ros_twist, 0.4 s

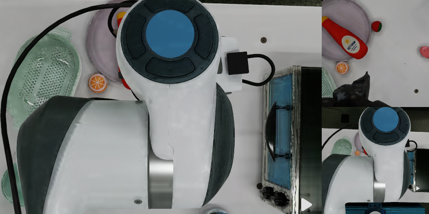R 561 7 427, 0 -4 -100, -62 -79 3, 83. Camera 503 21 1061, 4 -2 -100, 2 -100 2

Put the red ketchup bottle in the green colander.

twist: {linear: {x: 0.063, y: 0.041, z: -0.128}, angular: {x: 0.01, y: 0.01, z: 0.38}}
gripper: {position: 0.083}
